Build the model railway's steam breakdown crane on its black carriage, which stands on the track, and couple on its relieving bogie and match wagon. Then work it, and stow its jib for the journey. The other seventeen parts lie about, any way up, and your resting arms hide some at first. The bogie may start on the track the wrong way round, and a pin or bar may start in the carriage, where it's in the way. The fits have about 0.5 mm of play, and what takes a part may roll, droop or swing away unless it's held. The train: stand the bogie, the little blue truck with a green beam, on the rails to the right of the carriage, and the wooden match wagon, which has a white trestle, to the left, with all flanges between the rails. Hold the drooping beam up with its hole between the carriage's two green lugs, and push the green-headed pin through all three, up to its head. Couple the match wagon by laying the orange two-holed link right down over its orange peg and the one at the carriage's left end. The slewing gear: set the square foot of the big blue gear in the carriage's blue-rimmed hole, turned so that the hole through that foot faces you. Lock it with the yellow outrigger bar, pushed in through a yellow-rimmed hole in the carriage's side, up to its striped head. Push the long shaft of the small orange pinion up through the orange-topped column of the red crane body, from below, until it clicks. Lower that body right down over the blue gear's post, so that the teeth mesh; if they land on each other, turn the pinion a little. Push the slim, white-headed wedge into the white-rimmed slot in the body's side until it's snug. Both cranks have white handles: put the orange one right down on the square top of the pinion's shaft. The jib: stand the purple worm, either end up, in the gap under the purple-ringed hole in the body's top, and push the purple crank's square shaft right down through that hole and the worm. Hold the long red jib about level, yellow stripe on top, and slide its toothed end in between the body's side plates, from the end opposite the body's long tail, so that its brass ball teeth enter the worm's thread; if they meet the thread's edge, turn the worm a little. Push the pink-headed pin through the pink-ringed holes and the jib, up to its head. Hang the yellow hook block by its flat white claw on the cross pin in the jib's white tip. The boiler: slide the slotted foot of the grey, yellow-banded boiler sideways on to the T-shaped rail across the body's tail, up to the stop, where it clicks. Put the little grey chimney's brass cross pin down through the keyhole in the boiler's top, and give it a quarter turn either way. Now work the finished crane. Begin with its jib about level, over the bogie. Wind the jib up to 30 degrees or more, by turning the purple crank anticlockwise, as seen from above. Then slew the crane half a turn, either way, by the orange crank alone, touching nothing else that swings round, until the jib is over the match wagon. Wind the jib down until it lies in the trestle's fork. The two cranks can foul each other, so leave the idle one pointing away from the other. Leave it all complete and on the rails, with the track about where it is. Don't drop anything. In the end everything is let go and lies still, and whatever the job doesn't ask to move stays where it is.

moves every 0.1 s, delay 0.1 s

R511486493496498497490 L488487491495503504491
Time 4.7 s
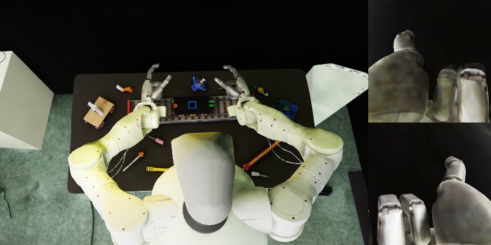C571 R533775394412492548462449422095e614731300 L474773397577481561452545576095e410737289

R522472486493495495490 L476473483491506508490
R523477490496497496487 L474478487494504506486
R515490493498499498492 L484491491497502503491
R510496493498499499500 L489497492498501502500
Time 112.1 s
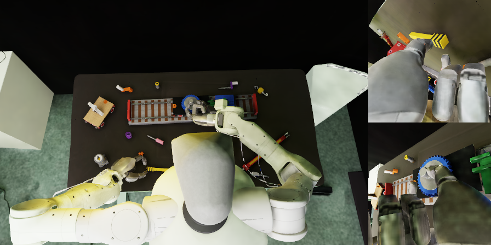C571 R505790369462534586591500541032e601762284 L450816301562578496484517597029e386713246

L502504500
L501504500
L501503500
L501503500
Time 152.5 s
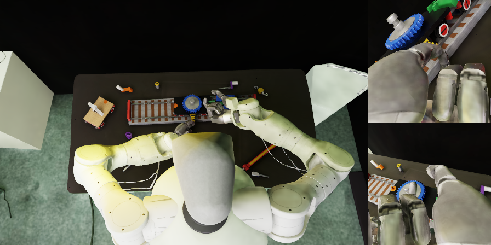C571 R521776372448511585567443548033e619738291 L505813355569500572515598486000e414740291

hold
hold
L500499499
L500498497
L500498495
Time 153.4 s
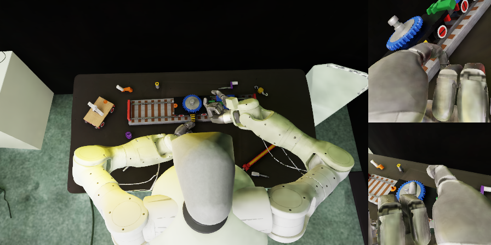C571 R521776372448511585567443548033e619738291 L505811353569499572515598487000e413740290

L500499496
L500499496
L499500496
L499500496
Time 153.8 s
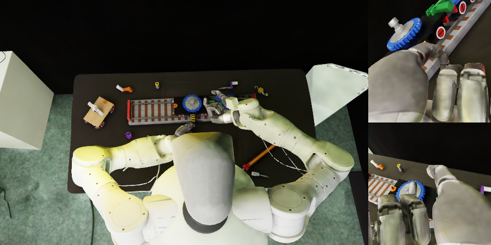C571 R521776372448511585567443548033e619738291 L505811352569499572515598487000e413740290

L500499496
L500499497
L500499497
L500500497
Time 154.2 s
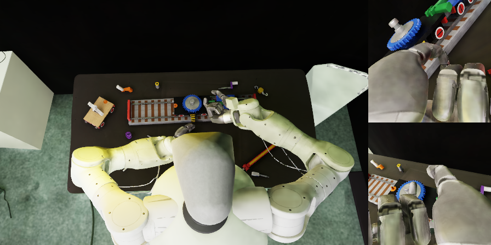C571 R521776372448511585567443548033e619738291 L505810350569499572515598487000e412740290

hold
hold
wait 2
L495493500502502507500
L491485500505504514500
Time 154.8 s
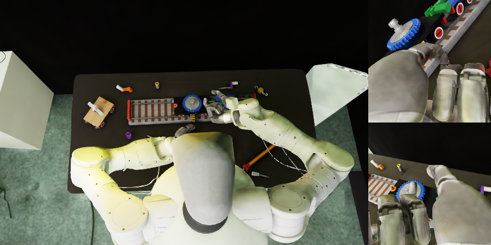C571 R521776372448511585567443548033e619738291 L504810349570502571510599487000e412739289

L489486502506503512514
L488492501504502509506
L487494500503502508500
L487493501503502507500
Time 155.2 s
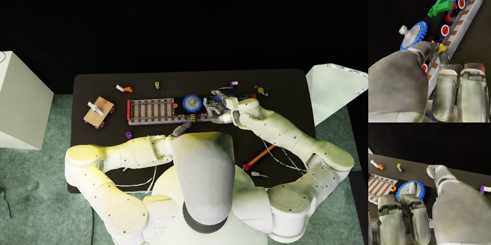C571 R521776372448511585567443548033e619738291 L499805350572509569494600493004e409734290

L491495501502502505500
L491496501502501505506
L488496500502501505506e492497493
L486496500503502505500e491496492
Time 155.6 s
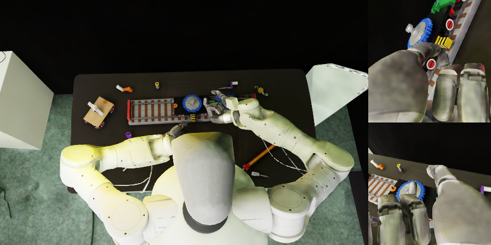C571 R521776372448511585567443548033e619738291 L495803350573513567486599497004e406731288

L486497500502502505500
L486496501502501506500
L486496501502501506500
L492497500501501503500
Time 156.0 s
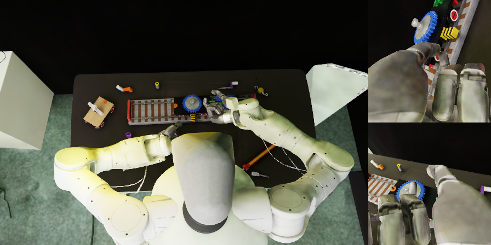C571 R521776372448511585567443548033e619738291 L489802350573517566478597500004e403728286

L492498500501501502505
L488498500501501504505
L486498500502501505500
L486497500502501504500
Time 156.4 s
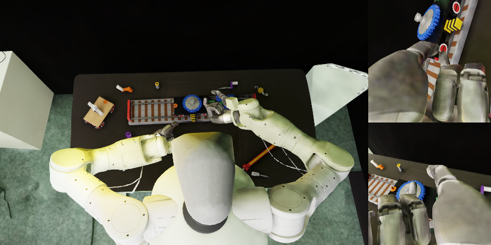C571 R521776372448511585567443548033e619738291 L484801349573519566472596502007e401725284

L486497500501501504500
L486498501501501504500
L486498501502501504500
L490498500501501503500
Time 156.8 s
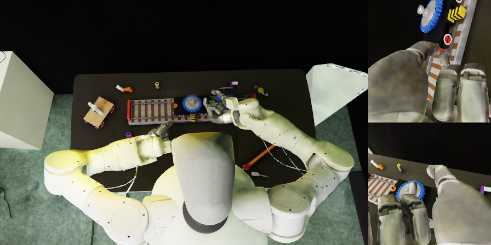C571 R521776372448511585567443548033e619738291 L478800349573522565467594505008e399722282

L490498500501501503505e498490500
L487498501502501504505e497489499
L486497502502501504500
L486499500501501504500
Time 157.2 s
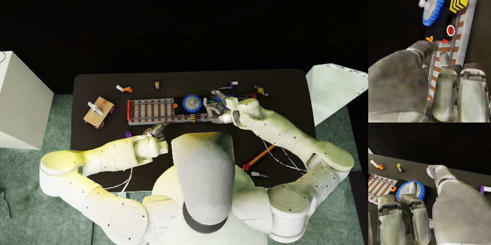C571 R521776372448511585567443548033e619738291 L473799350572525564462592507012e397719280

L486499500501501504500
L486498500501501504500
L486498501502501504500
L489499501501501503500
